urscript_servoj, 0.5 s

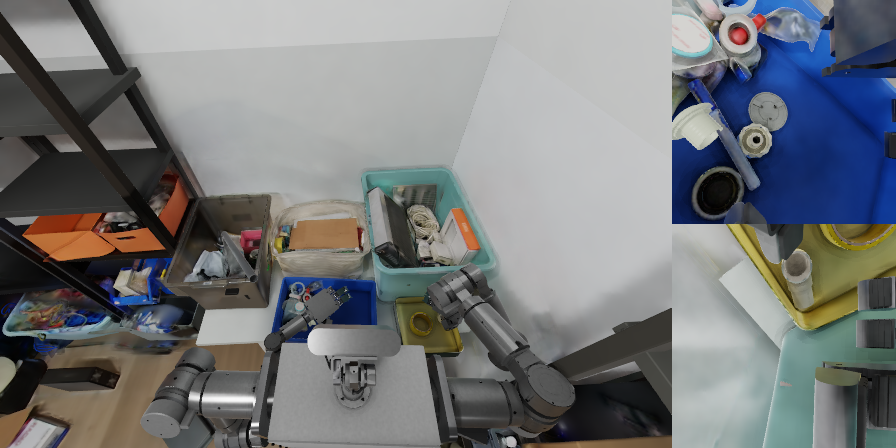R joints -13 111 -111 -123 -24 116 138, 367 -381 155, 20 -41 -89, -93 -38 -3, 57, tips -59 -59 141, -74 -125 141, -51 -144 139, -6 -90 64. L joints -65 -106 -87 105 -79 -51 -62, 373 75 100, 7 -2 -100, 91 -41 7, 118, tips -60 51 145, -88 182 129, -68 210 123, -11 105 32. Camera -111 8 1214, 66 5 -75, 3 -100 -3
servoj([-0.2261, 1.9403, -1.9448, -2.1478, -0.4266, 2.0237, 2.4145]) # right
rq_move(137) # right
set_thumb([-0.059, -0.059, 0.141]) # right
set_index([-0.074, -0.125, 0.141]) # right
set_middle([-0.051, -0.144, 0.139]) # right
set_ring([-0.006, -0.090, 0.064]) # right
servoj([-1.1283, -1.8432, -1.5265, 1.8330, -1.3858, -0.8872, -1.0800]) # left
rq_move(22) # left
set_thumb([-0.060, 0.051, 0.145]) # left
set_index([-0.088, 0.182, 0.129]) # left
set_middle([-0.068, 0.210, 0.123]) # left
set_ring([-0.011, 0.105, 0.032]) # left

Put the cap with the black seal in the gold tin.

servoj([-0.2298, 1.9393, -1.9448, -2.1467, -0.4253, 2.0209, 2.4136]) # right
rq_move(132) # right
set_thumb([-0.059, -0.060, 0.141]) # right
set_middle([-0.050, -0.143, 0.139]) # right
servoj([-1.1298, -1.8328, -1.5408, 1.8617, -1.3495, -0.9088, -1.1545]) # left
rq_move(16) # left
set_thumb([-0.060, 0.052, 0.145]) # left
set_index([-0.089, 0.182, 0.129]) # left
